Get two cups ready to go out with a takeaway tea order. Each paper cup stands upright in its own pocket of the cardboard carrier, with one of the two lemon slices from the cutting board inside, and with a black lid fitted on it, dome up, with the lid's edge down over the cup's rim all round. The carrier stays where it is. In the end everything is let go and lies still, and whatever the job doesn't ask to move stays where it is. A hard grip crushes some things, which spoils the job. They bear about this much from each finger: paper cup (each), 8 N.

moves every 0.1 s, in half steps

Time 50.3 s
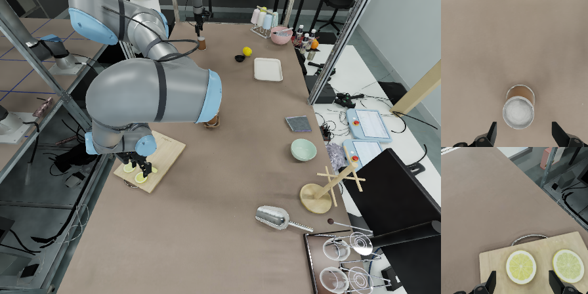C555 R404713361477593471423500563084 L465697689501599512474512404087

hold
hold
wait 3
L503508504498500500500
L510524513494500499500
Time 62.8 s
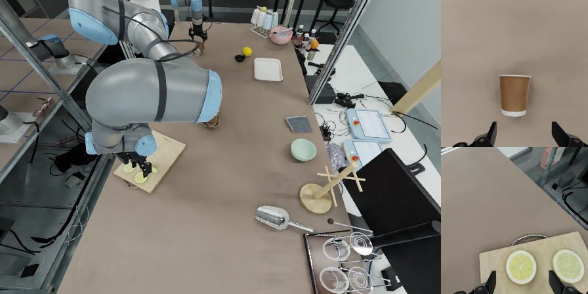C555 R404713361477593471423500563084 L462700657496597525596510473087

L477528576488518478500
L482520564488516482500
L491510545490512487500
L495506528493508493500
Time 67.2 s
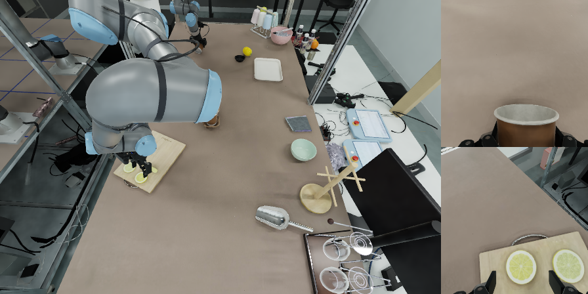C555 R404713361477593471423500563084 L464719683515586548596500471077

L506462521563502481500
L506462519565500482500
L504462517565500480500
L504464515565500480500
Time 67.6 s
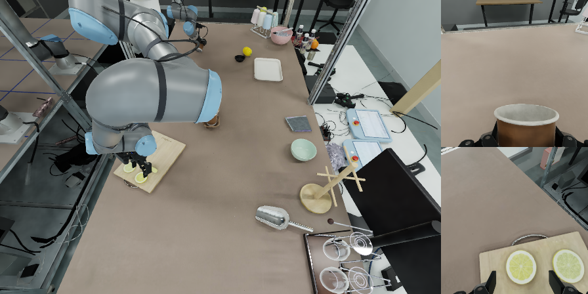C555 R404713361477593471423500563084 L464715685521569569596500471077

L503464512565500480500
L503466512563500481500
L503468510561500481500
L500480504552500484500
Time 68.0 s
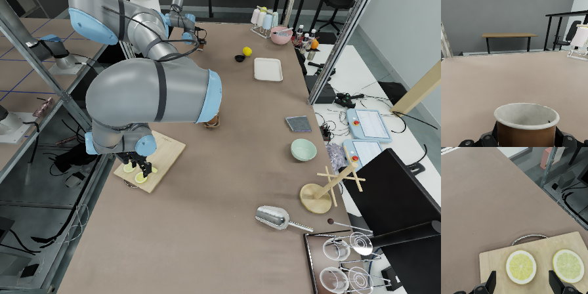C555 R404713361477593471423500563084 L465712687526547584596500471077

L498490498546500487500
L495500489531500490500
L494506483521500494500
L494508479512500497500
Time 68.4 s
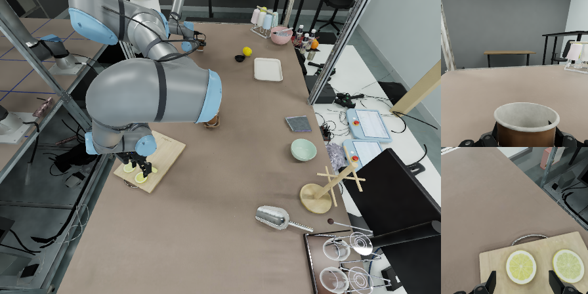C555 R404713361477593471423500563084 L465711686528533590596500471077

L493510477506500499500
L492510479
L494508483
L494506485
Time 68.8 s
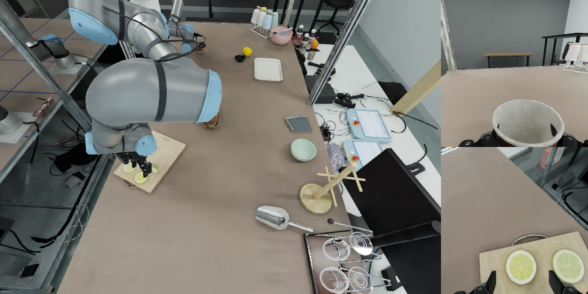C555 R404713361477593471423500563084 L464713683528531591596500471077

L494504485
L494504485
L493504487
L493504487
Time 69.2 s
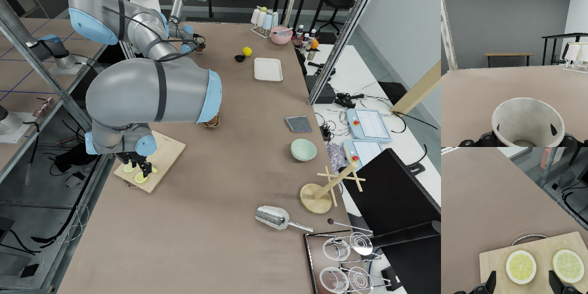C555 R404713361477593471423500563084 L463713681528531591596500471077

L495502489
L495502489
L495502491
L495502491
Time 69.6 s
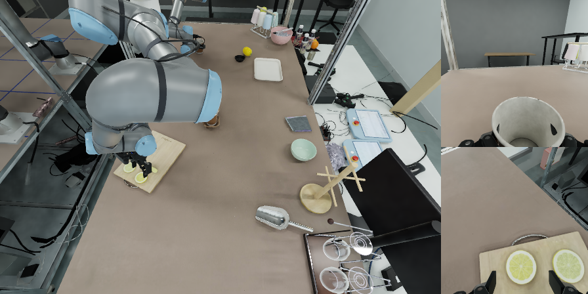C555 R404713361477593471423500563084 L463714680528531591596500471077

L495502491
L495502493
L495502493
L497500494
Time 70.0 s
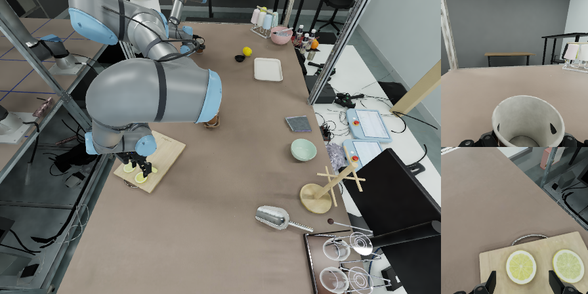C555 R404713361477593471423500563084 L463714679528531591596500471077

L497500494
L497500494
L497502494
L495502493
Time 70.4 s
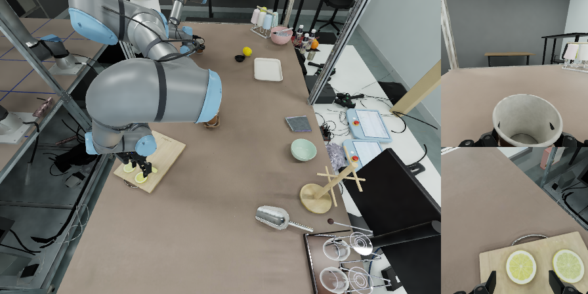C555 R404713361477593471423500563084 L462714678528531591596500471077

L495502493
L497500496
L496500498
hold
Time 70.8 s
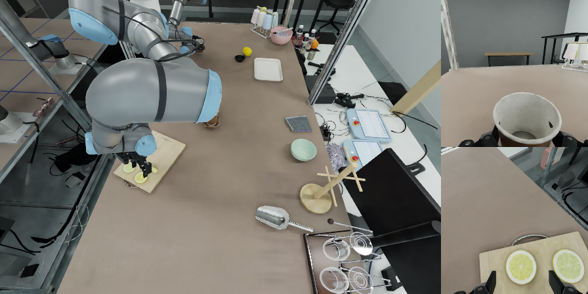C555 R404713361477593471423500563084 L462714677528531591596500471077

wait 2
L501504506
L507506511
L507500511
L507492511
L505478509
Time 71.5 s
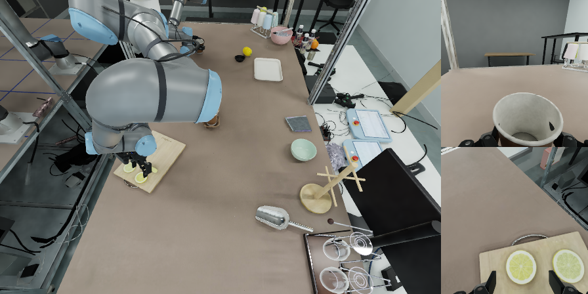C555 R404713361477593471423500563084 L462714678528531591596500471077

L503466504
L504468502
L502462502
L502460502
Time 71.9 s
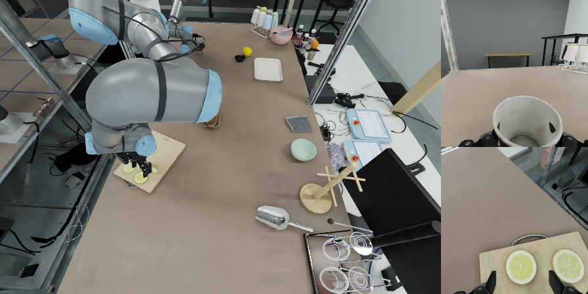C555 R404713361477593471423500563084 L463711678528531591596500471077

L500456502
L500452502
L500454502
L502452502
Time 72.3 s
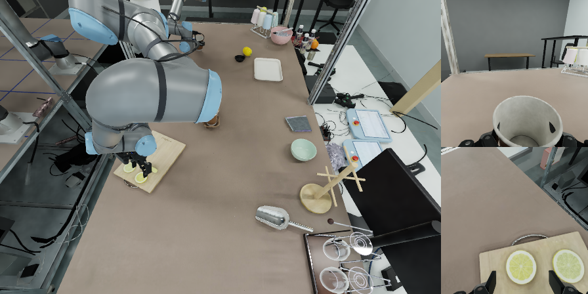C555 R404713361477593471423500563084 L463706678528531591596500471077

L502452502
L502450500
L500450500
L500450500
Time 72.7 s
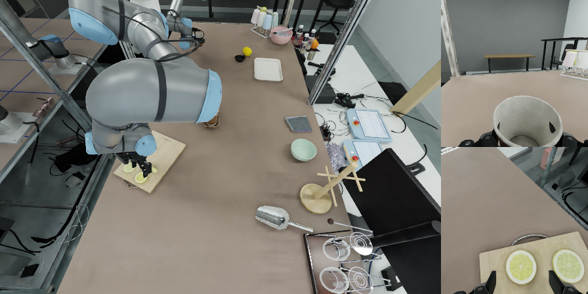C555 R404713361477593471423500563084 L463700678528531591596500471077

L500448502
L500458502
L502470502
L502482502
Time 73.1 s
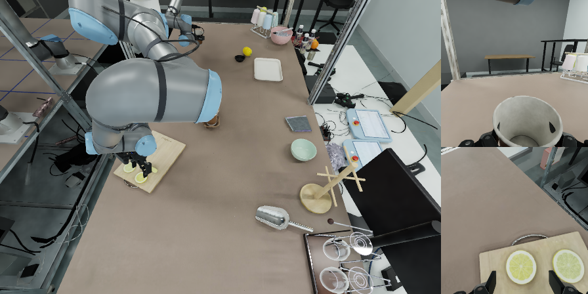C555 R404713361477593471423500563084 L463695678528531591596500471077

L502490502
L500494502
hold
hold
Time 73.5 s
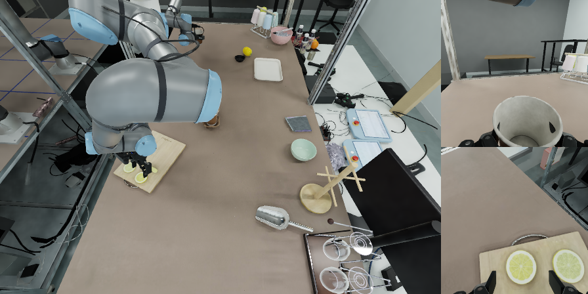C555 R404713361477593471423500563084 L463694678528531591596500471077

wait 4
L504500498500502500500
L517498494500506498500
L535492490500514496500
L558484483501522492500
L580476471501532490500
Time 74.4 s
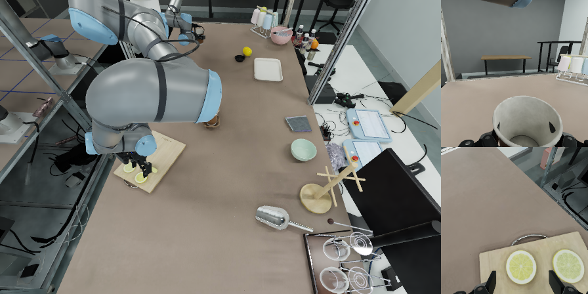C555 R404713361477593471423500563084 L466693678533530590594499466077

L604468460503542488500
L621460446504550486500
L637452430504558484500
L648444411504566482500
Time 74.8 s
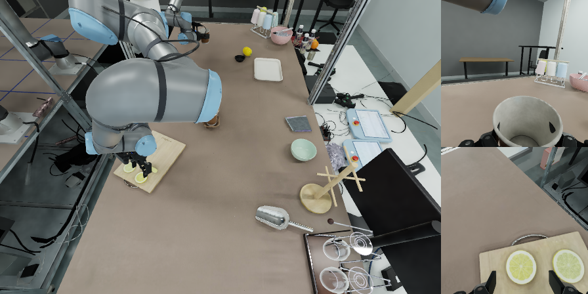C555 R404713361477593471423500563084 L480688672551527582585494448077

L654436394504572482500
L654430374506578483500
L650426357506582483500
L640422340508586483500
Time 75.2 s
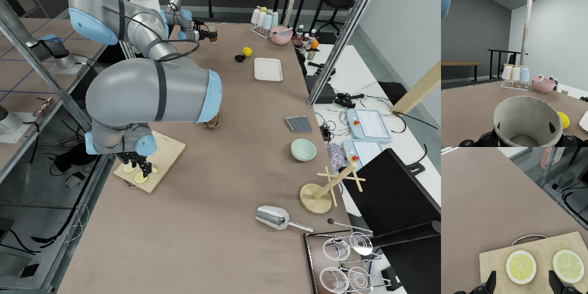C555 R404713361477593471423500563084 L498680659576520562564490424077

L628422324508588485500
L613422312510590485500
L594426304510590487500
L575430299511590489500
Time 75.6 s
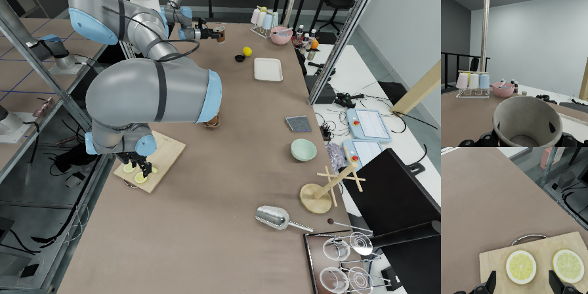C555 R404713361477593471423500563084 L513671637594513530532490406077

L552436299511588491500
L532444302511584493500
L515450310511580495500
L499458323511576495500
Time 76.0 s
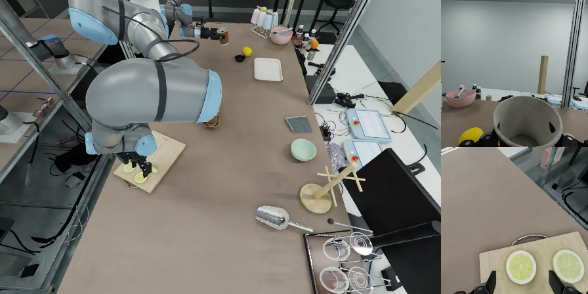C555 R404713361477593471423500563084 L518664614599509496496495400077

L487464337510570497500
L477472354508564497500
L473476374508558499500
L470482396506548499500
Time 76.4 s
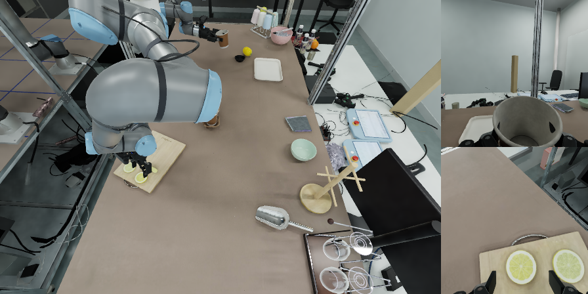C555 R404713361477593471423500563084 L516661596595509469469499405077

L474486418506538501500
L479490441504528500500
L486494462502518500500
L493496477502510500500
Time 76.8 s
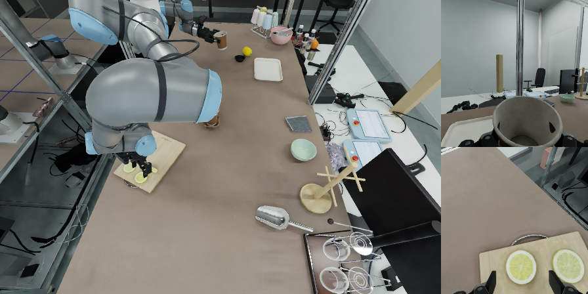C555 R404713361477593471423500563084 L513660588590510457457501410077

L497498488
L499498494
L500498496
hold
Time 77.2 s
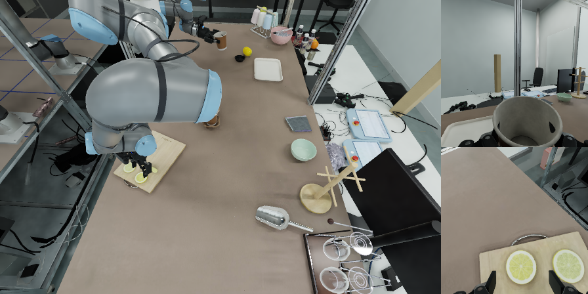C555 R404713361477593471423500563084 L512659587589510456456501410077

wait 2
L501502494
L498508480498506498500
L493520457500512498500
L489534428500520498500
